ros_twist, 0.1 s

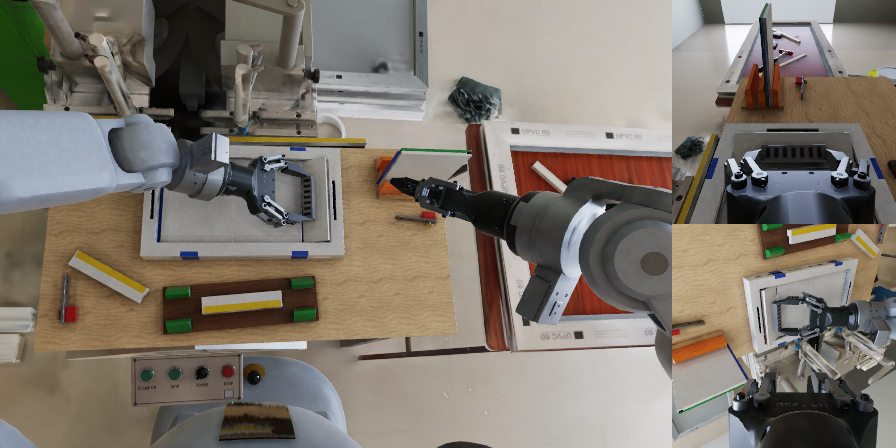R 369 -182 465, 46 48 -75, -1 85 53, 40. L 424 -77 241, 3 -84 -55, -100 -4 0, 76. Camera 142 9 1068, 27 -15 -95, 0 -99 16

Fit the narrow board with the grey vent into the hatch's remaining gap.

right_twist: {linear: {x: 0.000, y: 0.000, z: 0.000}, angular: {x: 0.00, y: 0.00, z: 0.00}}
right_gripper: {position: 0.040}
left_twist: {linear: {x: -0.003, y: -0.001, z: -0.005}, angular: {x: 0.22, y: 0.06, z: 0.01}}
left_gripper: {position: 0.036}
